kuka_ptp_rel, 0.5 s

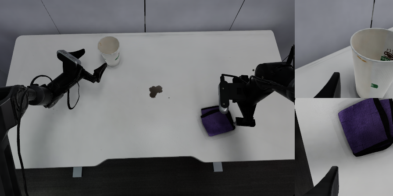R joints 6 105 -57 2 45 -80, 312 -270 188, 0 2 -100, 99 -11 0, 100. L joints 6 146 -74 47 -62 -16, 538 207 130, 77 -58 -25, -60 -80 2, 99. Camera 88 17 858, 36 -1 -93, -3 -100 0

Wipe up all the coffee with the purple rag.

R: PTP_REL {A1 0.33, A2 3.58, A3 -0.89, A4 -0.73, A5 -1.91, A6 -6.09}
L: GRIP(99.6)
